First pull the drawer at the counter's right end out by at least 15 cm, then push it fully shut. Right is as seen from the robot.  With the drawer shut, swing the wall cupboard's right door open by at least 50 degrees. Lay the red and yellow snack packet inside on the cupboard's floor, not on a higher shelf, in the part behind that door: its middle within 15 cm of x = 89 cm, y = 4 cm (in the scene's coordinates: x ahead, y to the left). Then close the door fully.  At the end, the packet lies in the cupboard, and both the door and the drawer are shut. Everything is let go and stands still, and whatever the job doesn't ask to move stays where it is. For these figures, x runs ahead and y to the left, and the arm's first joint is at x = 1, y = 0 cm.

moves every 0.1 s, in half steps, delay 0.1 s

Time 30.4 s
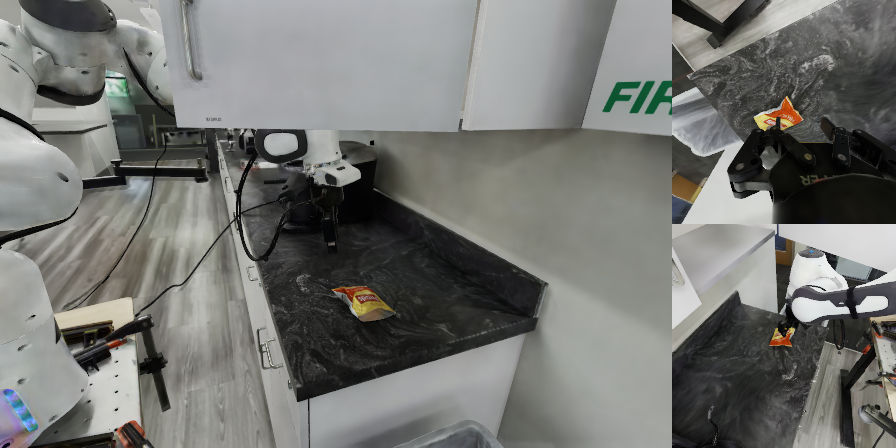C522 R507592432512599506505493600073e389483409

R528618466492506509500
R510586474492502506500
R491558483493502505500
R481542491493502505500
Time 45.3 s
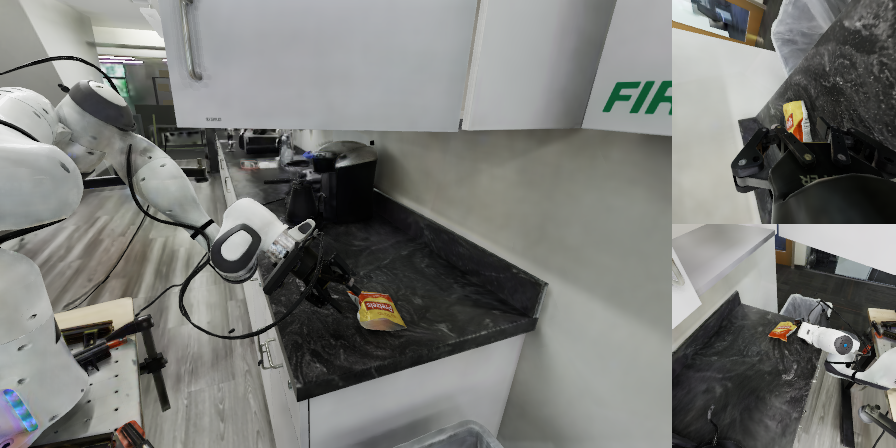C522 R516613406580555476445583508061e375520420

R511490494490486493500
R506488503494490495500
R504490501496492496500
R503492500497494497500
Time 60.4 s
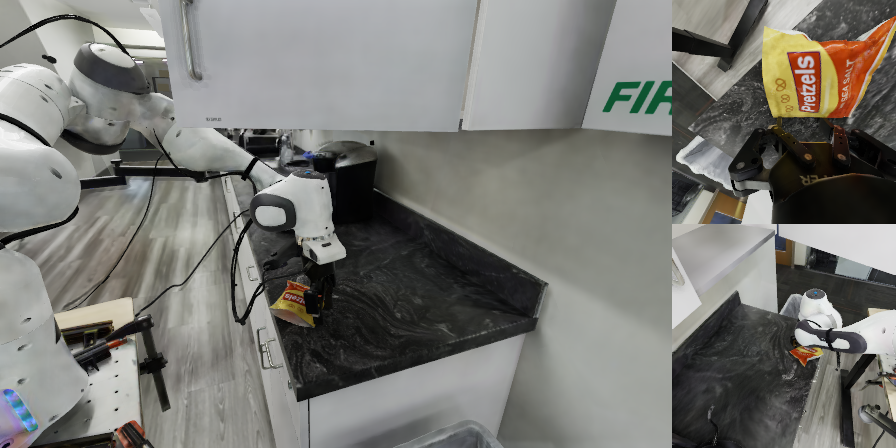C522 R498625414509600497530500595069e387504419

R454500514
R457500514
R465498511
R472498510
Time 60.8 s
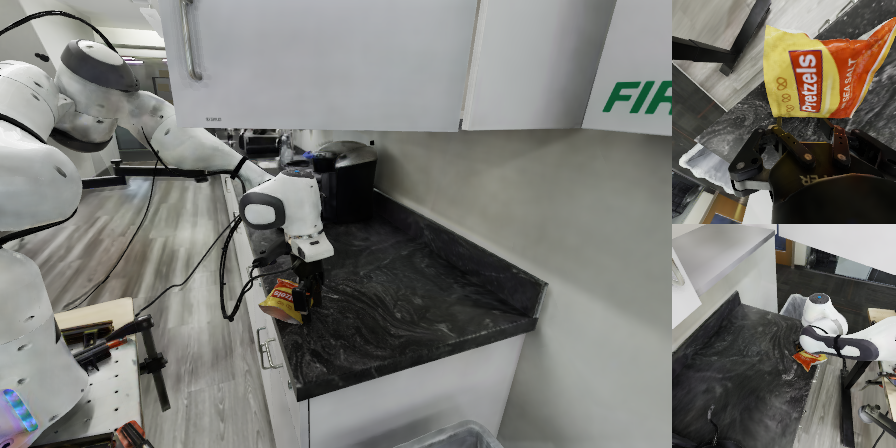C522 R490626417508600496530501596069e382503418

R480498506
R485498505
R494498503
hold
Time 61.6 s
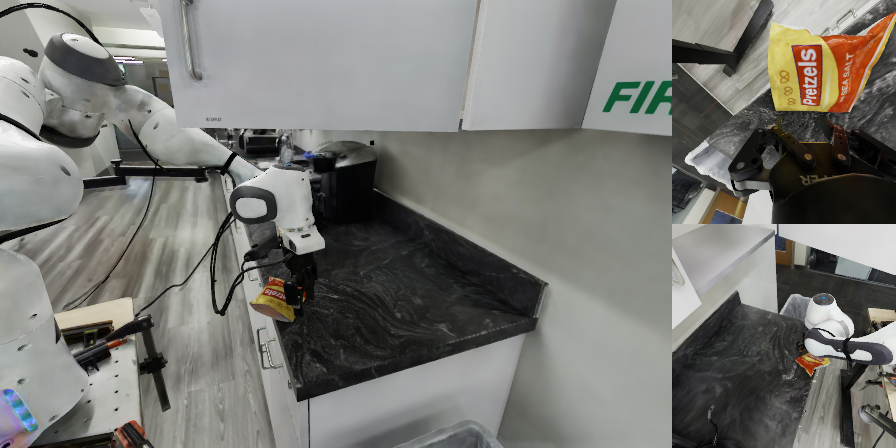C522 R488619416510599494527503596069e375499415

R445412438473470488500
R423422415463460484500
R415440424453448481500
R418452438448440476500
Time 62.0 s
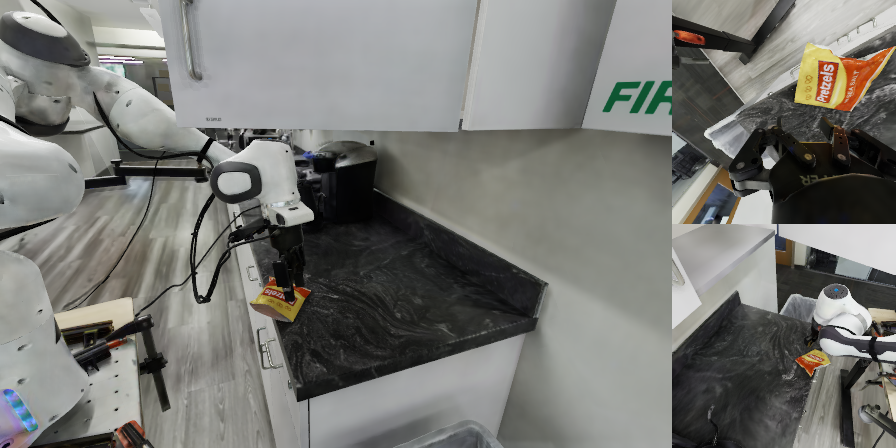C522 R478606407516597480513518598069e360495408

R434468480444436472500
R451480512442434468500
R466488539441434464500
R472498556439434463500
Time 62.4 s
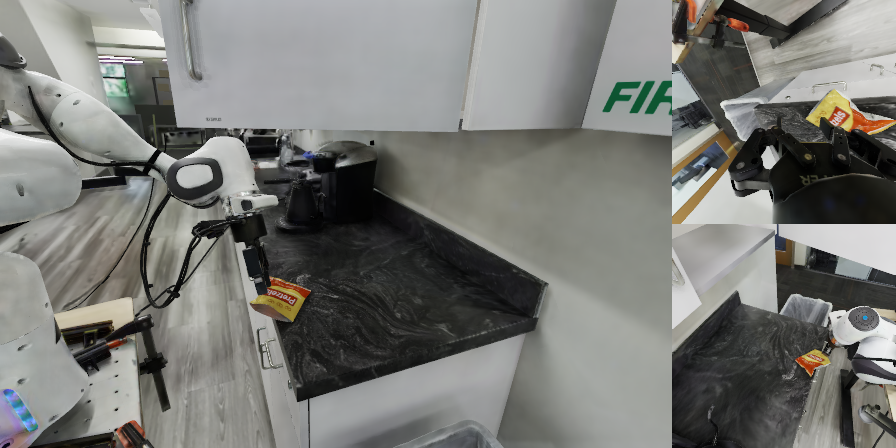C522 R463603407532587463484543589069e339500397

R477504566439436463500
R477506577441436464500
R479512576442438465500
R480518572442440468500
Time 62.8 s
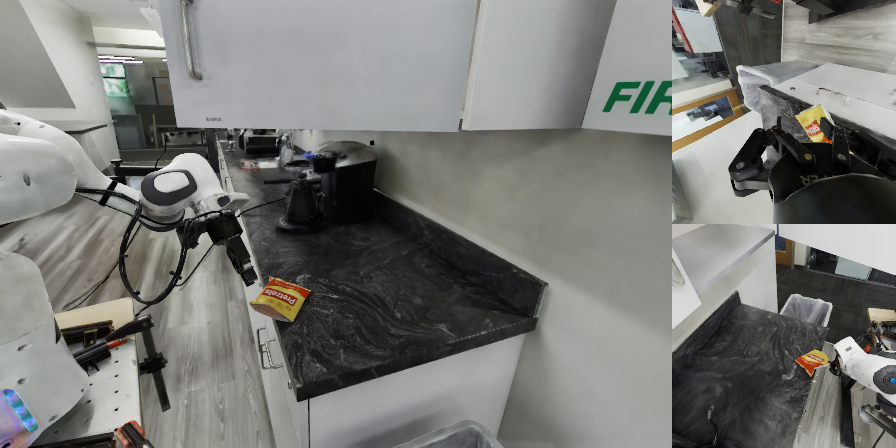C522 R455604417557569455466569564069e325513387

R488530560444444470500
R496540551445444471500e475606466
R510554536449446472500e485596475
R519566529454448476500
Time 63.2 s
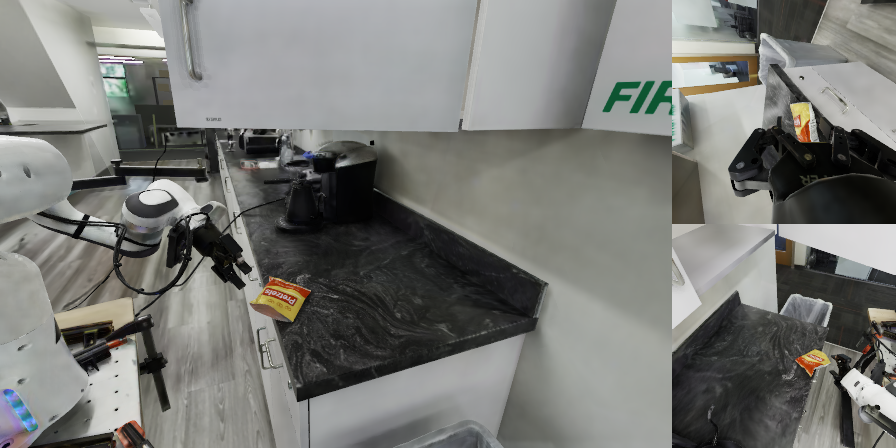C522 R451608423577548458463587531069e319526380

R522554523470462483500
R522534520483476489500
R518516522493486493500
R514510524497490497500
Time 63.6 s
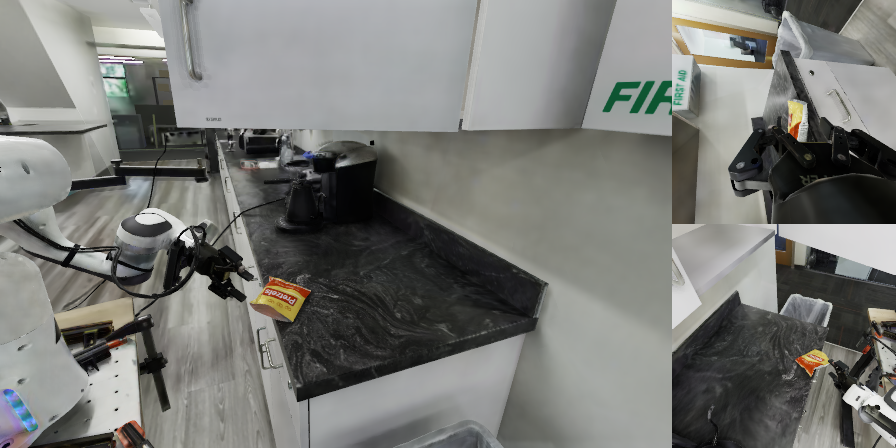C522 R452614423585538463465593515069e318533378

R509512522499492499500
R508512521499492499500
R508512515499494499500
R507510510
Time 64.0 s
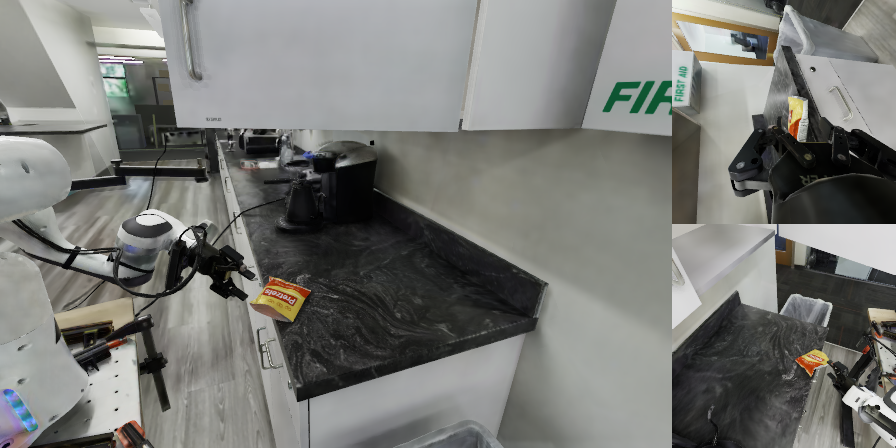C522 R453614425586537465466593515069e318534378

R507508504
R504506501
R503504500
hold
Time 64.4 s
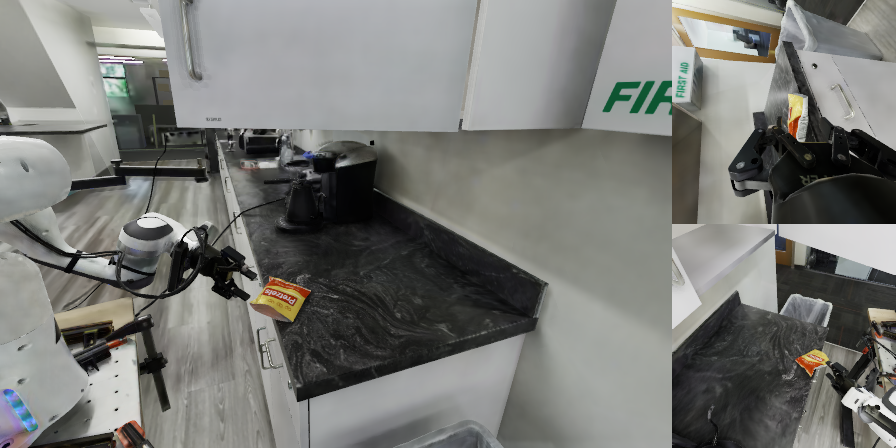C522 R454615426587536466467593513069e318536378

hold
R499504499
R496502499
R496502499
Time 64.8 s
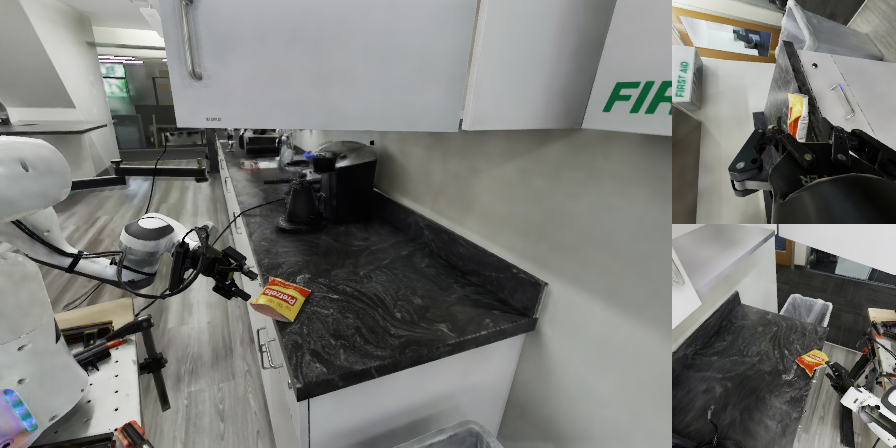C522 R454615426587536466467593513069e318536378

R496502499
R496502499
R496502499
R496500499
R512508492
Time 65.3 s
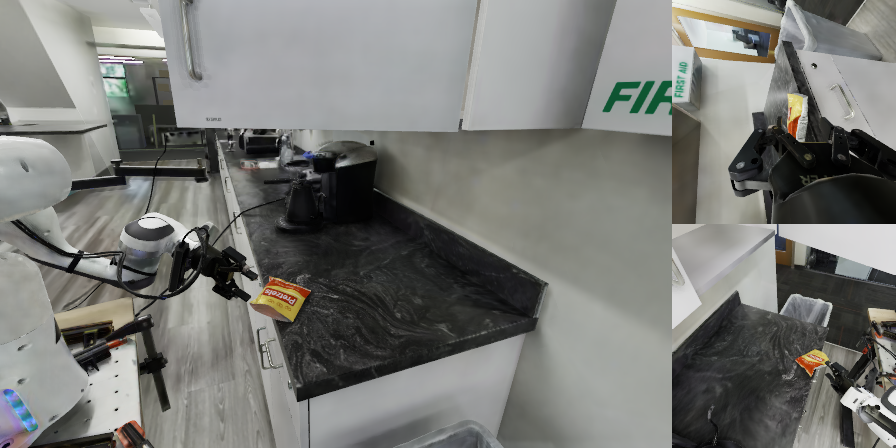C522 R454615426587536466466593513069e319536379

R531516488
R542520481e523492540
R549520480e526490546
R543516480
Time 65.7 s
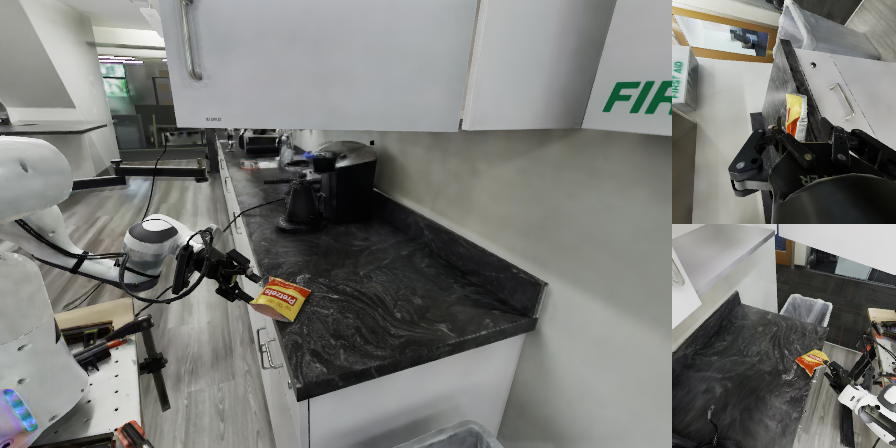C522 R458618425586538466465593514069e320537382

R533512482
R518506487
R505502491e509470519
R500498494498498496460e508464518
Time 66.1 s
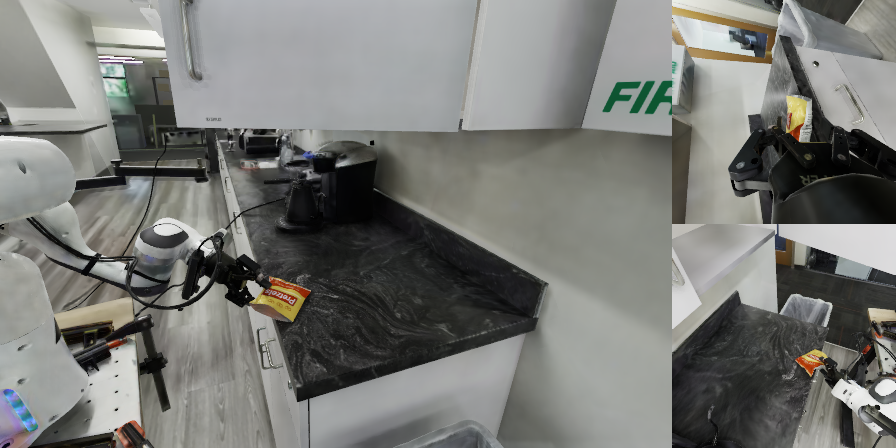C522 R463619423586538465464593513069e323536386

R495498493500500497460
R495500490501502499460
R495498490501502499460
R498498490501500499460
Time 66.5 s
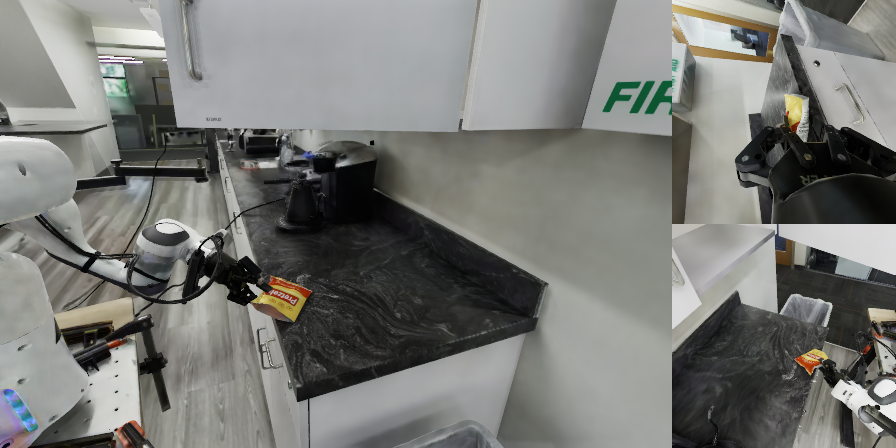C522 R463620423586538465465593513039e324533388

R500498492501500499461e506474511
R503498494501500499465e506478511
R501500496500500500474
R500482500500500500484
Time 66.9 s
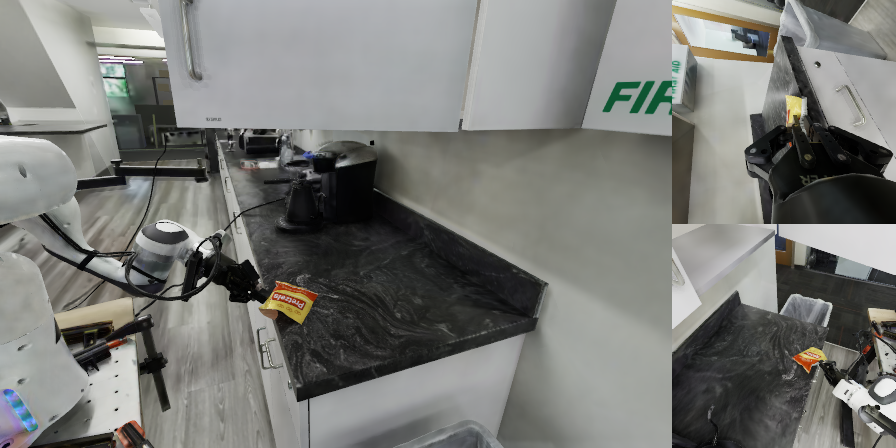C522 R463619422586537466465593513009e325530389

R500464503500500500490
R503448506e497464497
R506438508
R515436511
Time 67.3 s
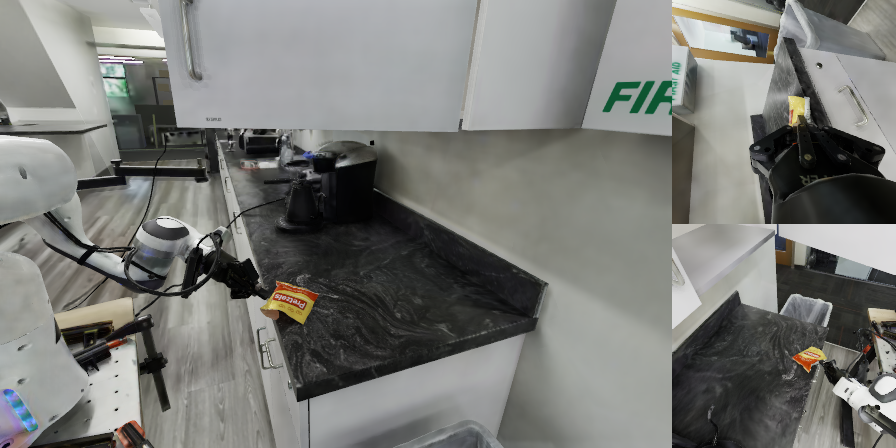C522 R463615422586537465465593514000e325527390

R520440513
R517456511
R512472508
R507484507494496500500
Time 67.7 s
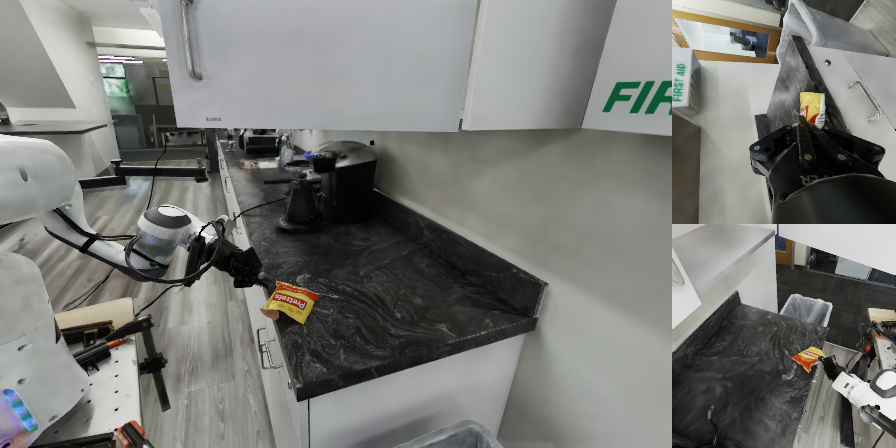C522 R465609423586538465466592516000e326523390

R506488508494496500500
R505488510494496500500
R505490507
R505492507
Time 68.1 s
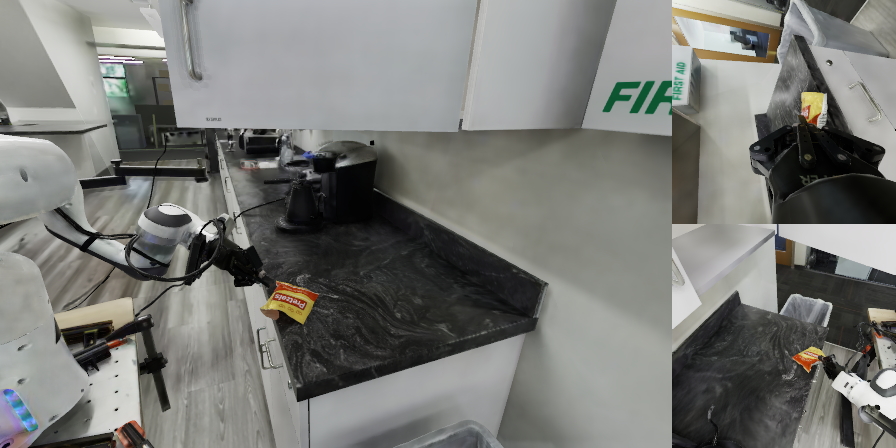C522 R466608423586538465465593514000e326522391

R502494504
R502496504
hold
hold
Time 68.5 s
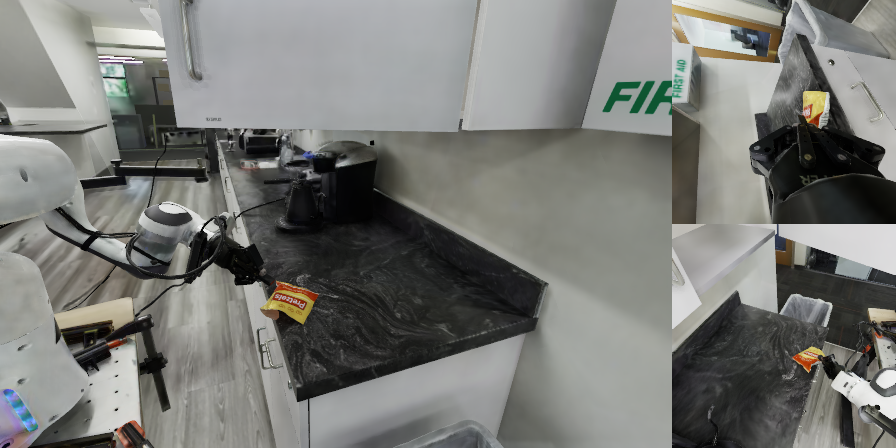C522 R466608424586538465465593513000e326522391

hold
R517488497522512512517
R535476489543524527517
R549470477562536542532
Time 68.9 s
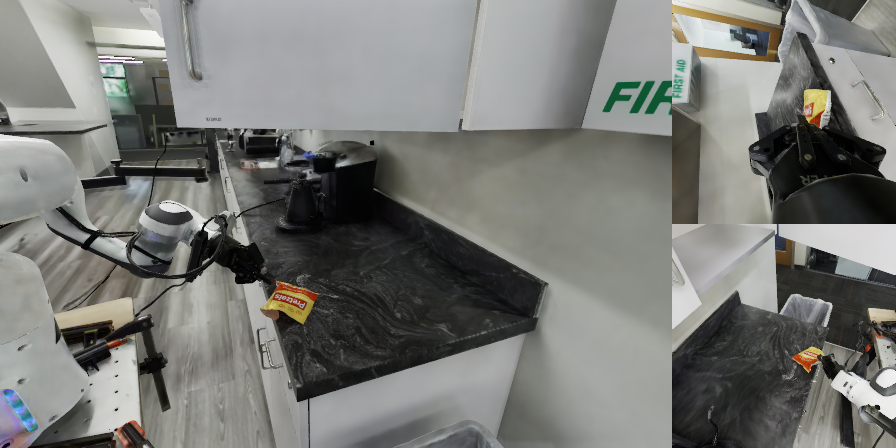C522 R468605425585540467464591520011e329518393

R553470467573542557523
R545478463577546564531
R537484466582548568522
R525496476582550565525
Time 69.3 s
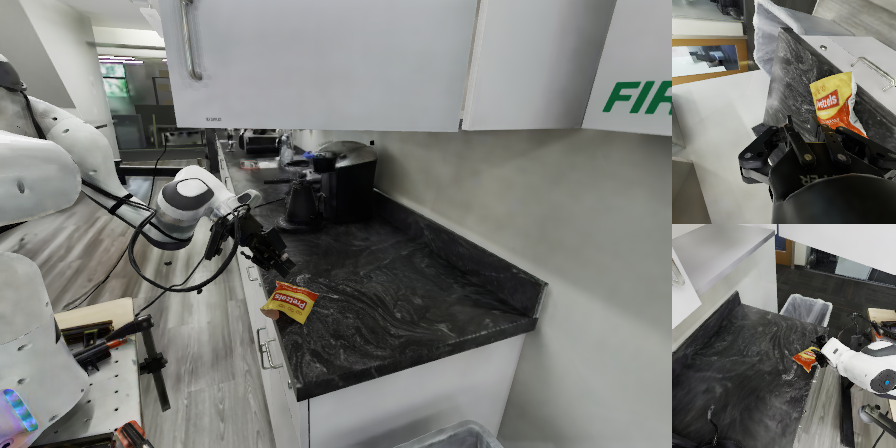C522 R481598420569566470456571555046e346497400

R518506489580554561516e715296462
R514520502574560552515e695348457
R518528516568564544507
R522542532559570536507
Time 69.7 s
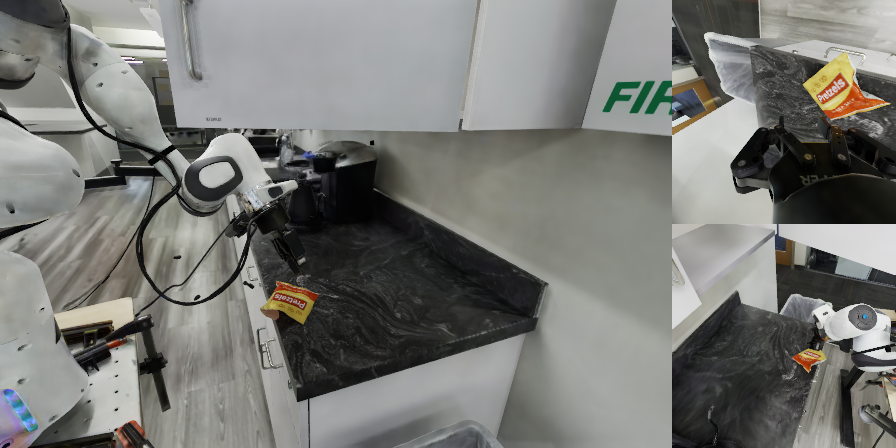C522 R488598415544588481465536586068e372474399

R524556542552578532500
R524566544545582528500
R524574544539582525500
R520582540531570523500
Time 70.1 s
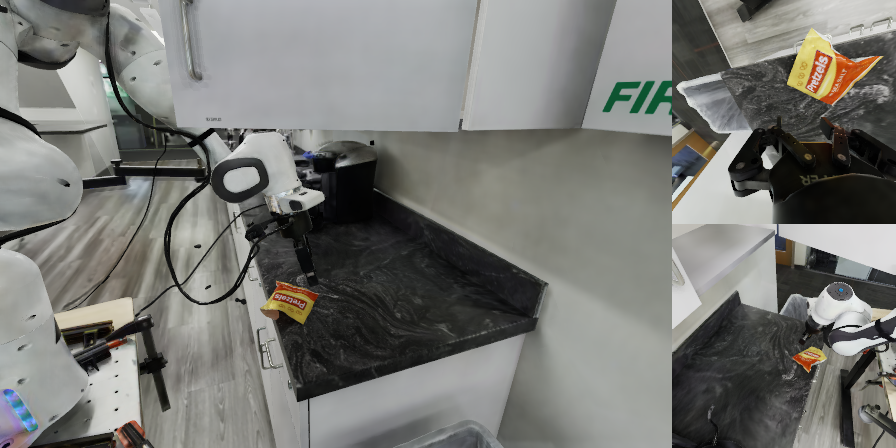C522 R494604418527596491497510599070e390470399

R517586535523560519500e558562549
R510592528515542514500e544570552
R502598524507528510500
R492596523503518506500
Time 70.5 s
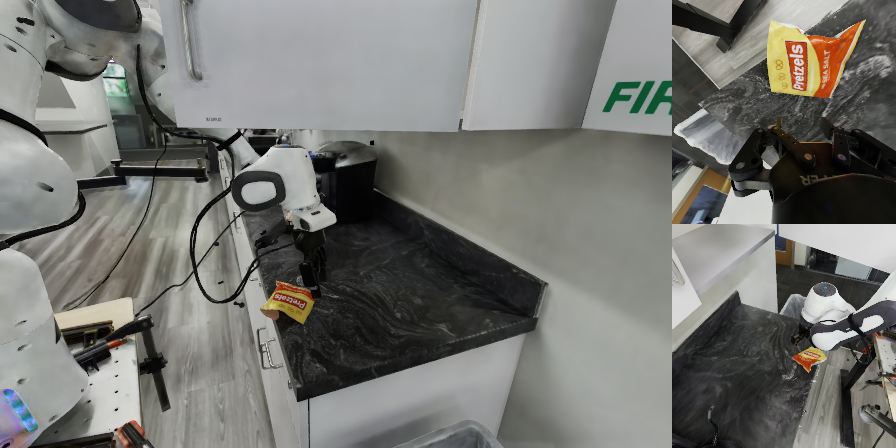C522 R497614419519598495518501598070e398476403

R485588522502512504500
R478566523503508503500
R473544524504506501500
R473526524504506501500
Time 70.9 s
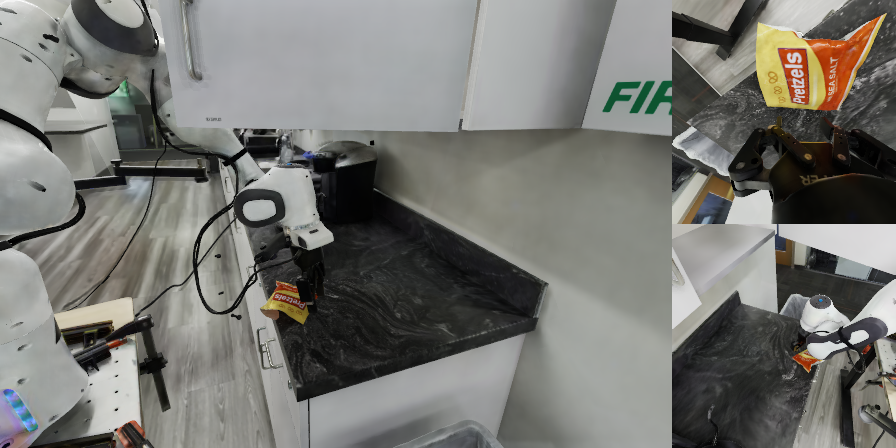C522 R494623420517598494521503598070e400482408

R473516524506506500500
R472510521506506500500
R468508520506506500500
R464508518503506500500
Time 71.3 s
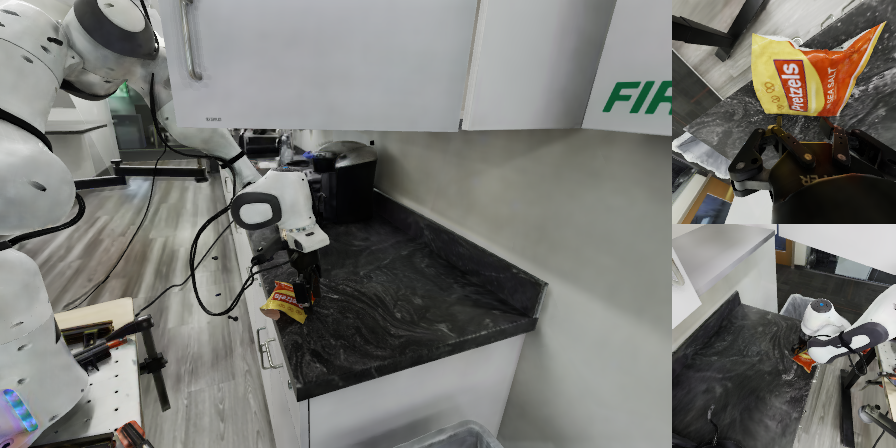C522 R492624422517598494520502598070e399482408

R461508516503508500500
R467508513503508500500
R473506508503508500500
R483478506503508500500
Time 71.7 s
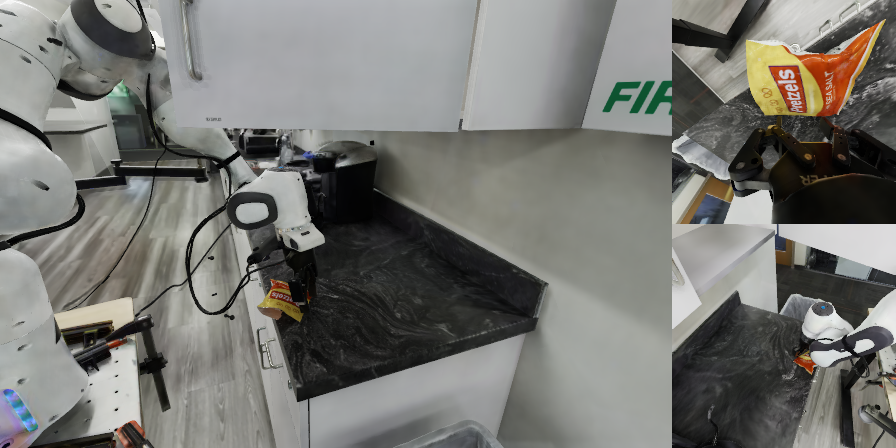C522 R489625424517598494520502598070e397482408

R489450506503508500500
R477430504499502499500
R459420500493498499500
R419428490480486498500
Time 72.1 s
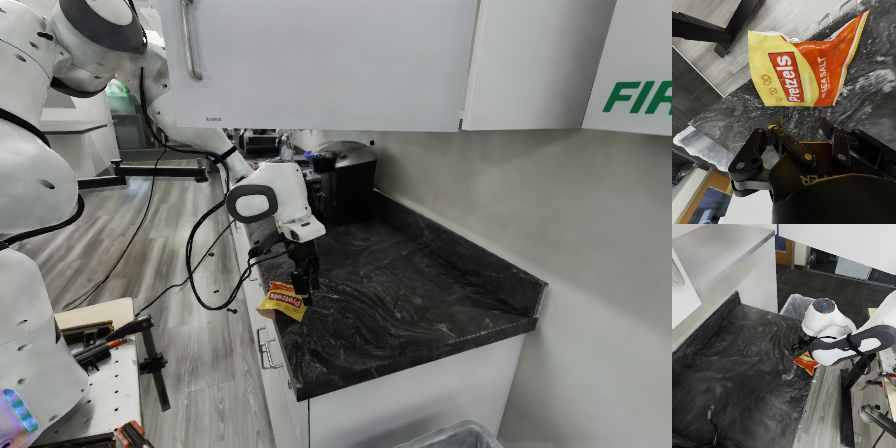C522 R492616424521597493518503598070e391479406

R387440480467478494500
R362452470457468487500e315502464
R351458460448464482500
R357460452443460477500
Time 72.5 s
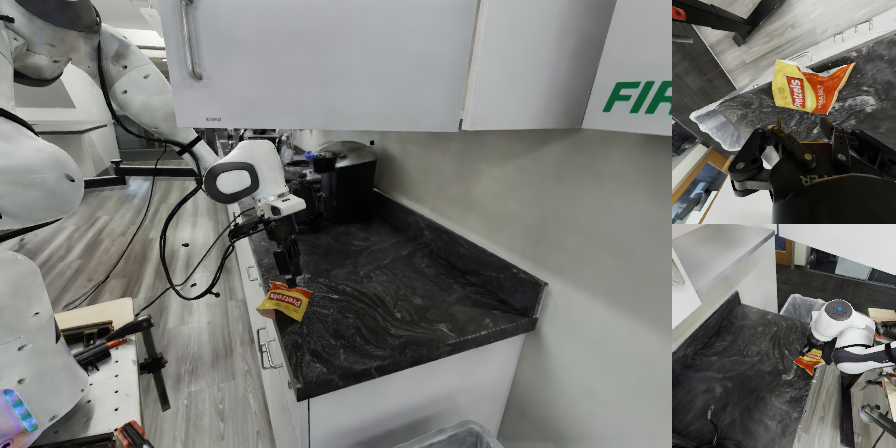C522 R475607423528594481500520598070e371476400

R371458445439460471500
R420468453458474475500
R466476463474488481500
R502486469487500488500
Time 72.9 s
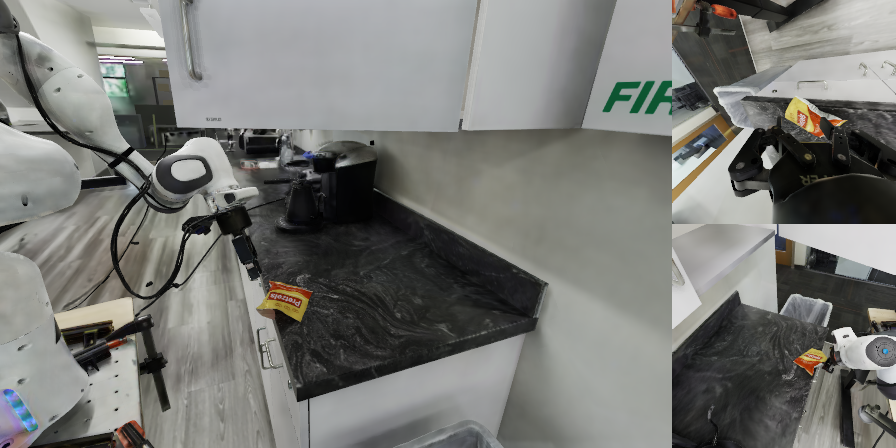C522 R457602420543585468484542589070e348480392

R515492473491508495500
R510496477496510499500
R502500483496508502500
R498504490497506500500
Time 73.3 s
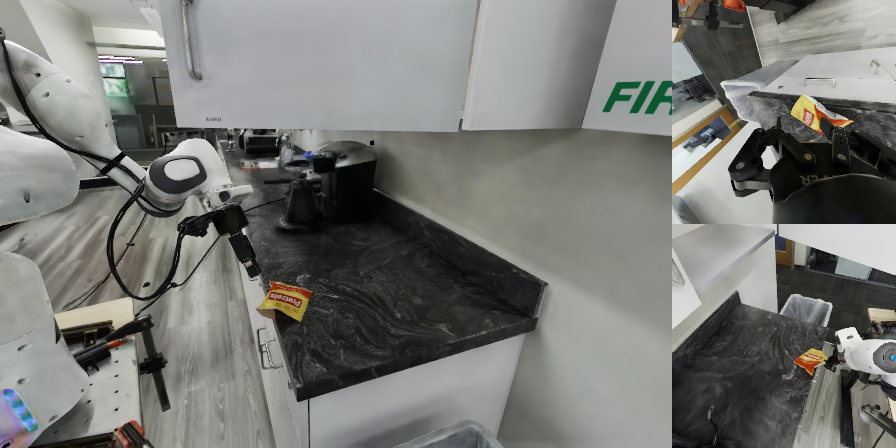C522 R459601417545583465486545588070e344483391

R496504496
R494504500
R496504502
R496504504
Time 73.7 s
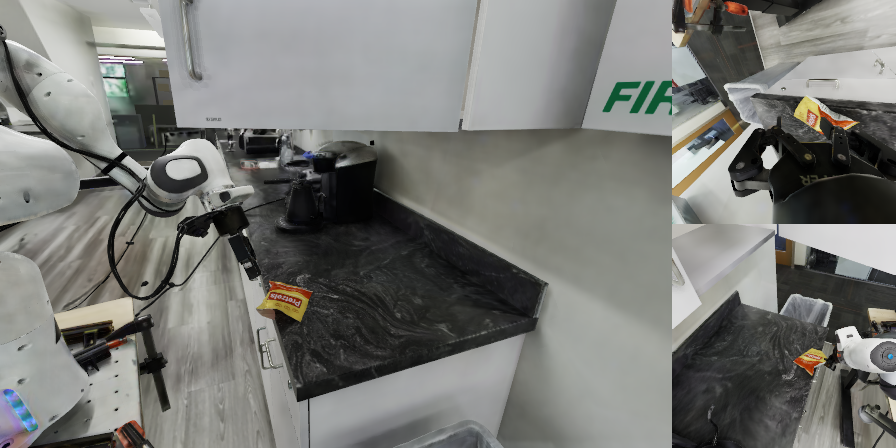C522 R459601416544582464488545588070e344483392

R496504504
R497502506
R497502503
hold
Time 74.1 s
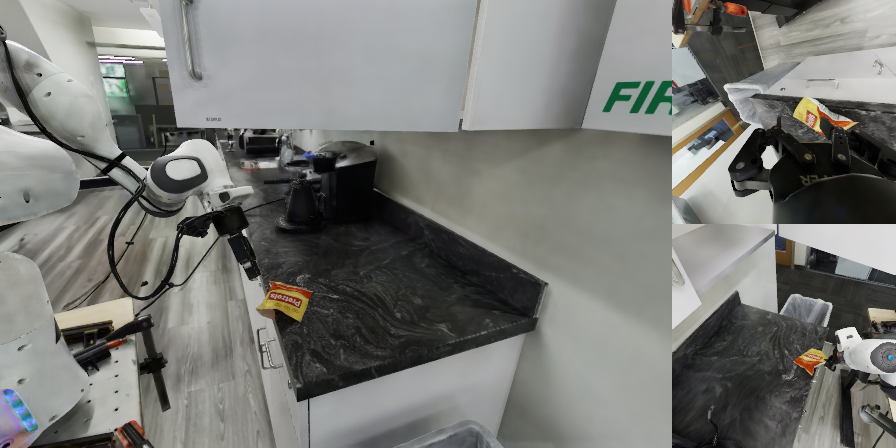C522 R459601416544582464488545588070e344483392

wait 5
R499500501497498500500e500502500
R497504500491494497500e496508502
R496508502481486494500e489516503
R493512502471476490500e482528505
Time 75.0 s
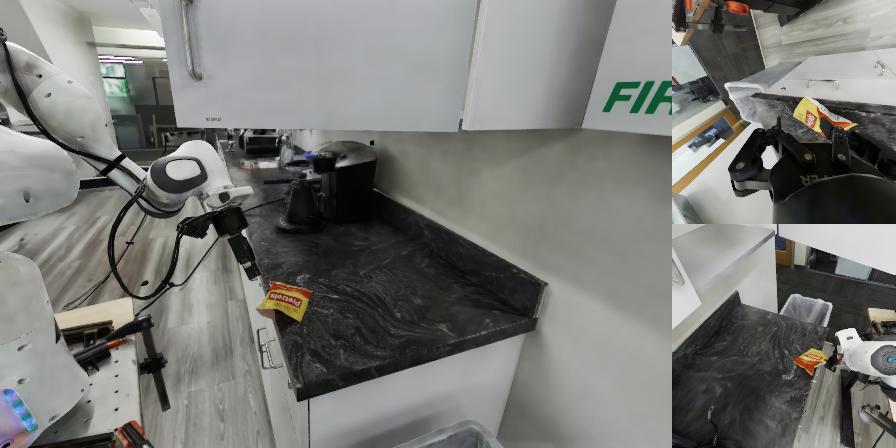C522 R458602416546580462485549586070e343484392

R493516505463468484500e473540505
R495518506454460479500e466550507
R495520509448454476500e462560506
R495520514445450474500e458566504
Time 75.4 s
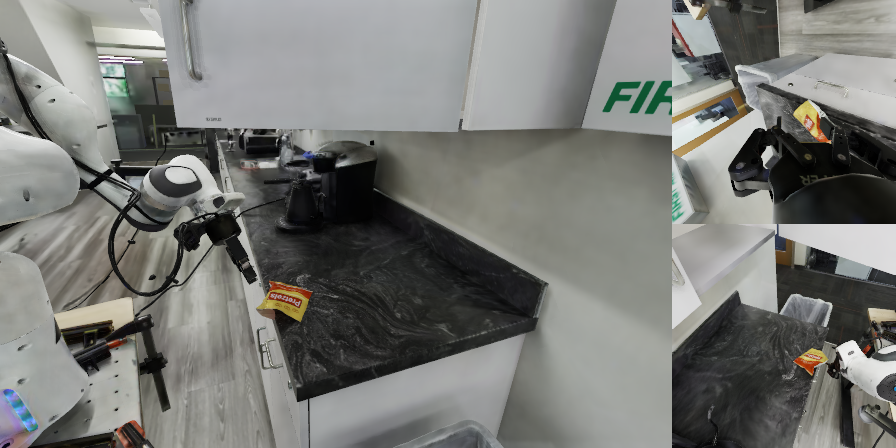C522 R456605417560567456475568569070e340489393

R495522520444446472500e458570502
R492522526445444471500e459572500
R491526530447444472500e460570499
R489528533452446475500e465566497
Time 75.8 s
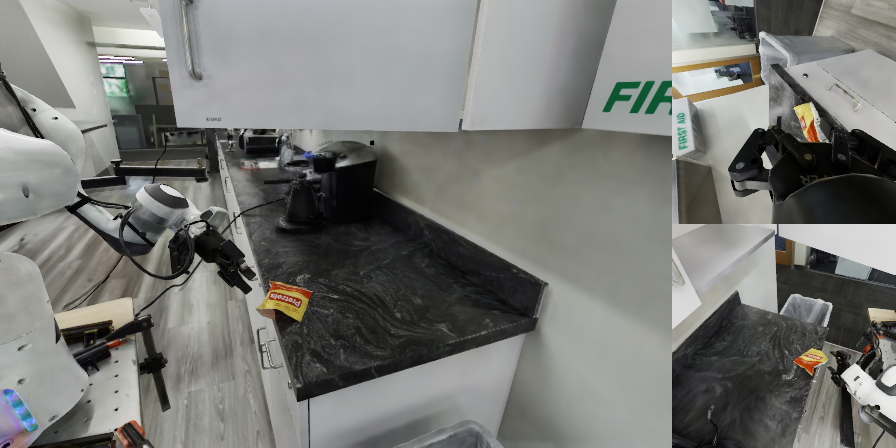C522 R455609419580544460470588538070e335498393

R487528534457450479500e469560496
R489526533464456483500e474552495
R487522529471464487500e480540495
R490516523481476491500e487526496
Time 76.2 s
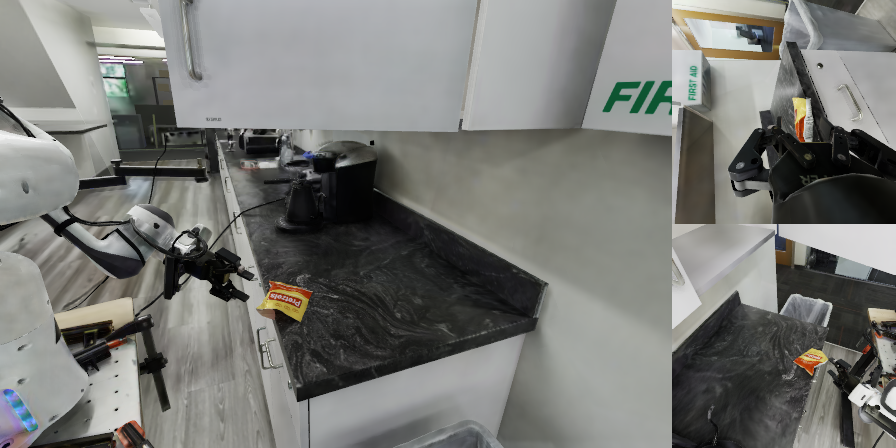C522 R453613423592528473474596511070e331506392

R491508516490486496500e494512497
R493504513496494499500
R495502509
R493502507
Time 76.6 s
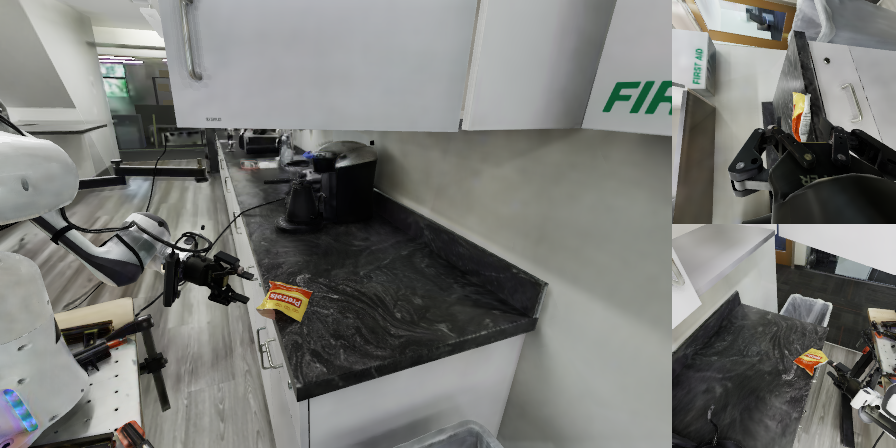C522 R453614424594524477477597506070e330509392

R493502505
R493502505
R492502503
R493502502
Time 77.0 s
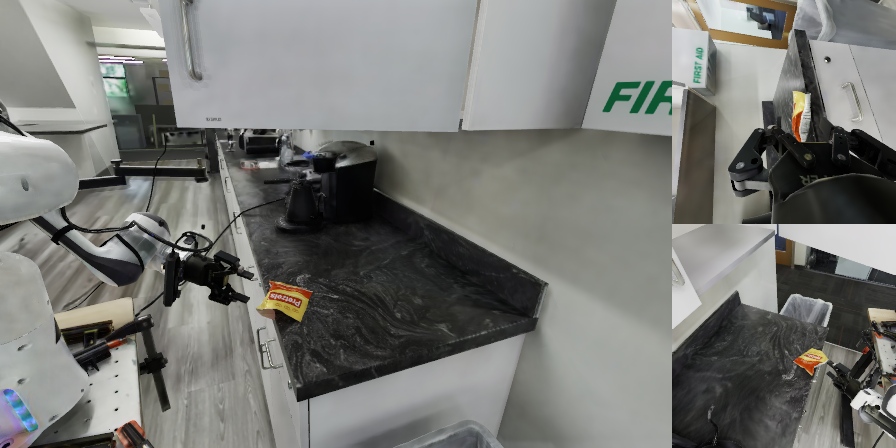C522 R453614425594524477477597506070e330509392

R494502500
R494502497
R496500496
R497500497
R497500497
R498500496
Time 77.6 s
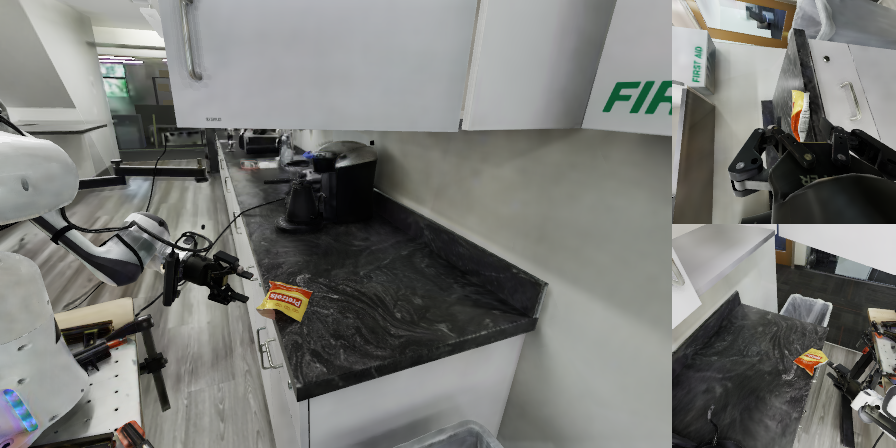C522 R452614425594525478476597506070e330509392

R498500496
R501500496
R501500496
R503500494
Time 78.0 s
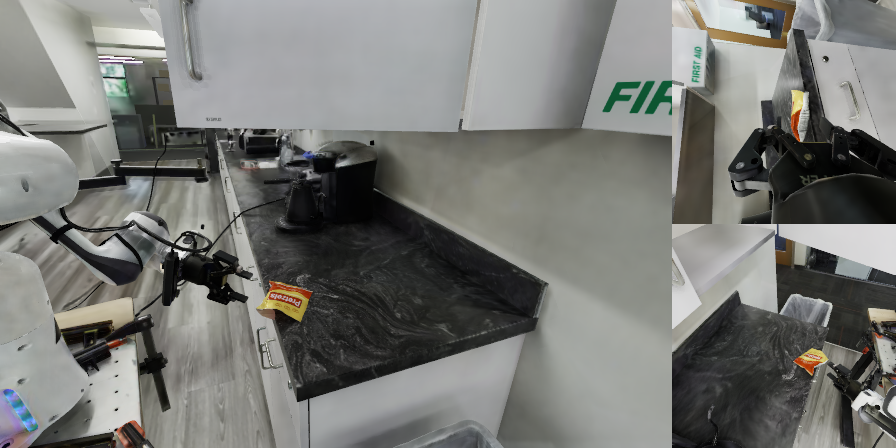C522 R452614425594525477476597506070e330508392

R501500496
hold
hold
hold
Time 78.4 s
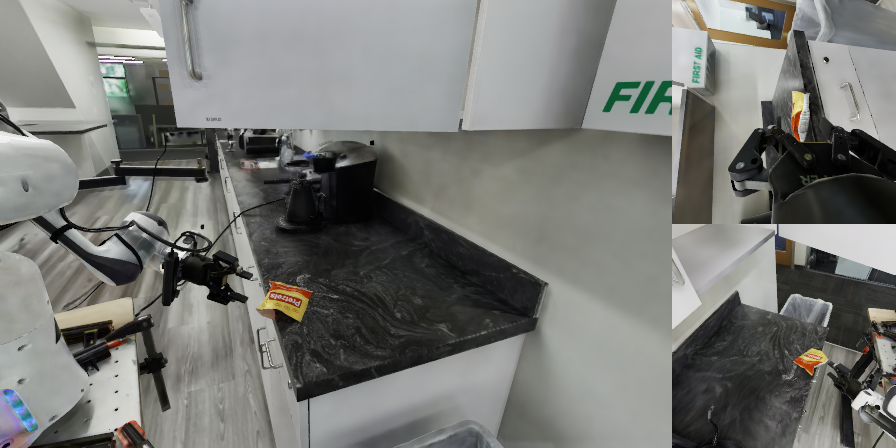C522 R452614425594525477476597506070e330508392

hold
R511504483504496501500
R520506467510494498500
R531510458514492499500
R537510458515490498500
R544510470513488495500
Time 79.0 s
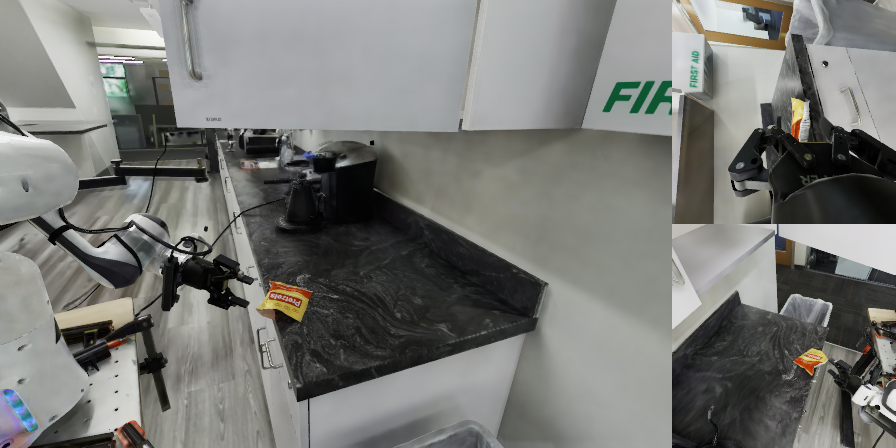C522 R455616418594527478475596510070e329509392

R552508485510488495500
R557508501507488493500
R560506509505490494500
R556506513504492496500
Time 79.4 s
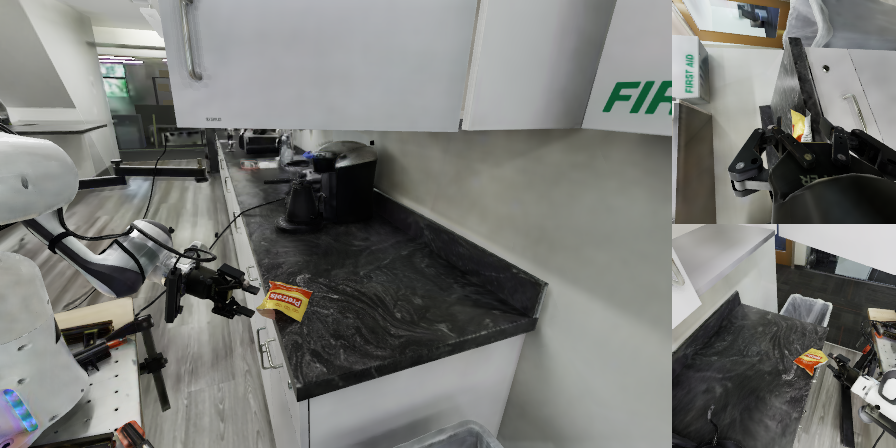C522 R460618414594527480475596511070e328514392

R552504515504492496500
R540502518504494498500
R529502522504494498500
R522500523504494498500
